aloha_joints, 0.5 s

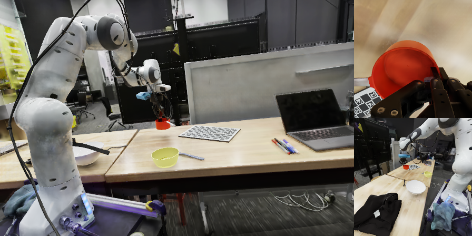R joints -23 30 22 -100 -14 128 47, 660 -42 93, 0 -1 -100, 66 75 -1, 6. Camera -394 -567 395, 90 35 -25, 33 -93 -12
[-0.402, 0.520, 0.387, -1.751, -0.239, 2.230, 0.819, 0.06]

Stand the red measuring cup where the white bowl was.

[-0.255, 0.690, 0.364, -1.496, -0.295, 2.119, 0.940, 0.00]
